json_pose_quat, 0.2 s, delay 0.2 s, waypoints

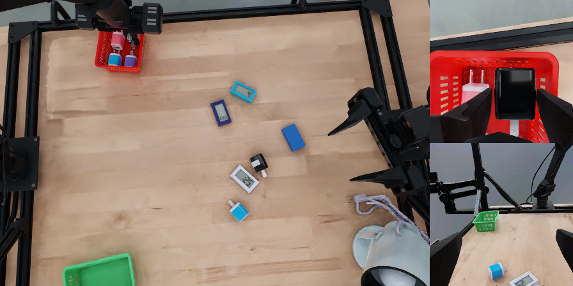R -58 -226 220, -25 97 2, 96 25 -8, 80. L 319 177 62, 28 -3 -96, -14 -99 -1, 36. Camera -129 1 722, 21 -2 -98, -8 -100 0
{"right": {"position": [-0.058, -0.226, 0.220], "rotation": [0.582, -0.449, -0.537, -0.413], "gripper": 0.080}, "left": {"position": [0.319, 0.177, 0.062], "rotation": [0.005, 0.987, -0.069, 0.142], "gripper": 0.036}}

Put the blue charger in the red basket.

{"right": {"rotation": [0.582, -0.450, -0.537, -0.413]}, "left": {"position": [0.318, 0.178, 0.066], "rotation": [0.006, 0.987, -0.068, 0.142], "gripper": 0.035}}
